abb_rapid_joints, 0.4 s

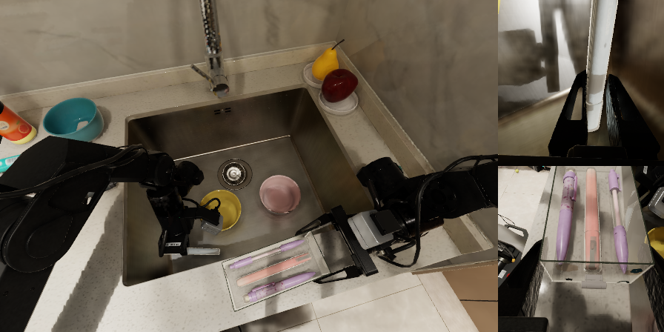R joints 19 115 -67 16 61 -93, 285 -72 28, -29 89 -35, 95 31 0, 70. L joints -18 139 -106 50 -1 71, 324 189 -141, -41 -6 -91, -91 -1 41, 14. Camera 228 33 429, 50 0 -87, 0 -100 0
T_ROB_R: MoveAbsJ [18.6,115.2,-67.1,15.7,61.4,-92.6], vmax, fine, tool0;
T_ROB_R: g_MoveTo 70.4;
T_ROB_L: MoveAbsJ [-18.3,139.0,-106.0,50.4,-1.2,71.2], vmax, fine, tool0;
T_ROB_L: g_MoveTo 13.8;

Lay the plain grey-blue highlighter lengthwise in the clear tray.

T_ROB_R: g_MoveTo 63.4;
T_ROB_L: MoveAbsJ [-20.6,130.9,-103.6,54.1,-0.1,67.4], vmax, fine, tool0;
T_ROB_L: g_MoveTo 7.3;
